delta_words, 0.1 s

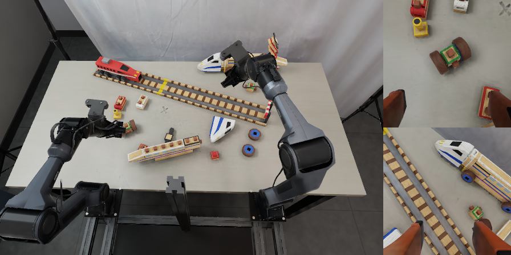R 149 623 590, -12 77 63, 82 -28 50, 51. L -311 738 432, 7 86 50, 99 0 -14, 82. Camera 903, -1 86 50, 100 2 0

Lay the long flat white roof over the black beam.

R right 27 down 3 away 19 tipaway 2 cw 7 tipleft 3 open 1 L right 0 open 1
